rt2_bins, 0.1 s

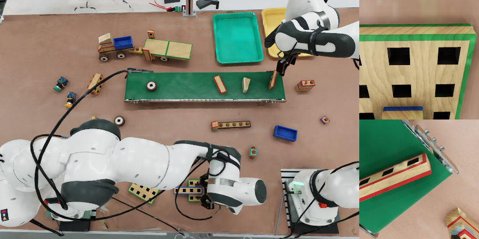R 491 -435 176, -21 -22 -95, 71 -70 0, 77. L -27 -37 32, -1 50 -86, -100 -1 0, 52. Camera -22 4 1024, 31 4 -95, 1 -100 -4

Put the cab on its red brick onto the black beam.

0 129 113 122 128 127 109 10 128 128 129 128 128 128 102
